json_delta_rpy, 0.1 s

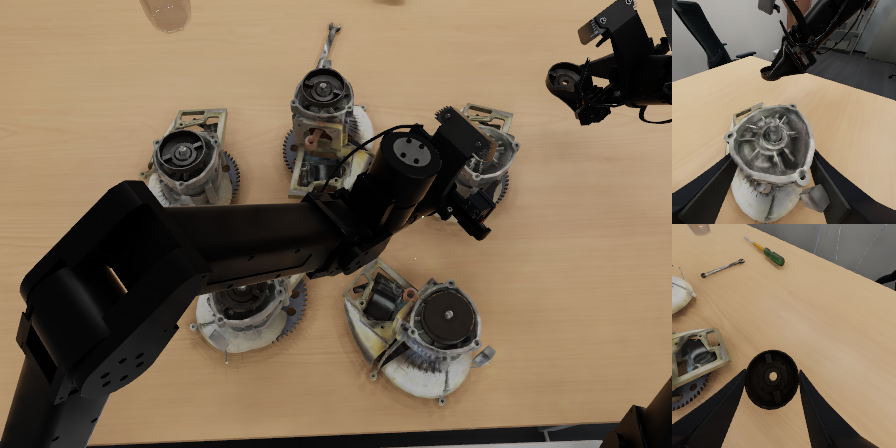R 498 -341 91, 56 46 -69, 63 -78 -1, 54. L 370 -184 93, 55 -75 -36, -81 -59 0, 69. Camera 10 6 709, 42 -3 -91, -4 -100 1

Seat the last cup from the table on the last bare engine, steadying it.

{"right": {"position": {"x": -18.5, "y": 11.2, "z": 13.8}, "rotation": {"roll": 0.0, "pitch": -0.2, "yaw": 4.8}, "grip": 0.15}, "left": {"grip": 0.61}}
